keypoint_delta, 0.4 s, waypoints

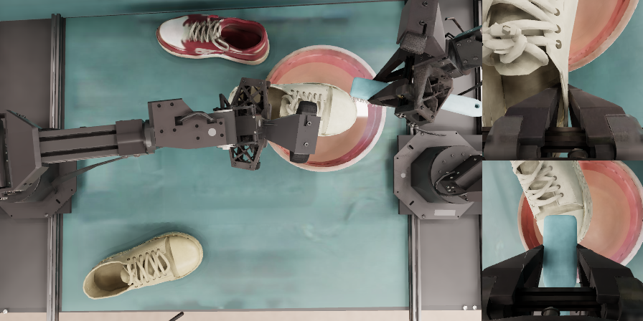R 229 596 138, -55 83 -10, 29 30 91, 31. L 40 681 96, 29 94 17, -12 21 -97, 3. Camera 854, 0 100 3, 100 0 0

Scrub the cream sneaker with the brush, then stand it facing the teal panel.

R486487452528526584508495530 L497490518501498505499500497
